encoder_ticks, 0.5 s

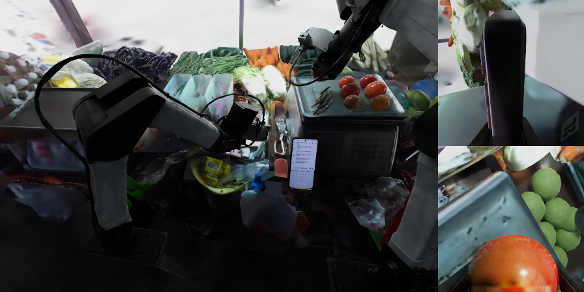R joints 15 117 125 -66 4 -49, 488 -194 341, 52 6 -85, 77 -47 43, 54. L joints -43 114 60 19 -34 69, 423 41 173, 88 -5 -48, -48 5 -88, 18. Camera -77 3 651, 62 16 -77, 16 -98 -7
2214,3380,3467,1295,2092,1486,54,1557,3348,2726,2268,1656,2835,18

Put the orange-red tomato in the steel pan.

2214,3383,3427,1336,2094,1486,52,1572,3407,2766,2290,1671,2845,0
